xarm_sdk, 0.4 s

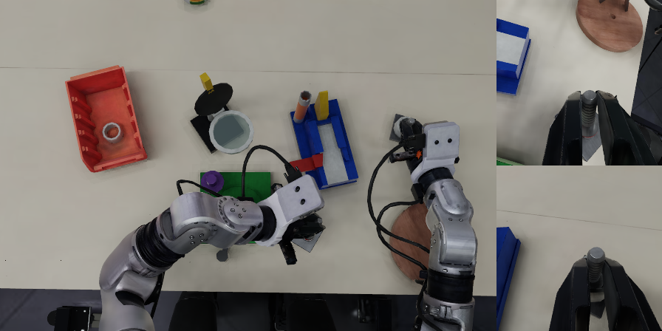R 390 -230 72, 89 17 -42, 18 -98 -3, 11. L 221 -72 102, 6 -79 -61, -89 -32 33, 11. Camera 146 33 851, 21 0 -98, 2 -100 0
right.set_servo_cartesian([390.4, -230.3, 71.9, -175.5, -65.1, 6.0])
right.set_gripper_position(111)
left.set_servo_cartesian([221.1, -71.6, 102.5, 151.7, -46.1, -48.9])
left.set_gripper_position(113)

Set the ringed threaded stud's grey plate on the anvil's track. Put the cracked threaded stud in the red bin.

right.set_servo_cartesian([321.6, -150.6, 116.4, -178.0, -68.1, 26.1])
right.set_gripper_position(0)
left.set_servo_cartesian([246.1, 41.2, 146.2, 155.1, -52.2, -31.2])
left.set_gripper_position(0)
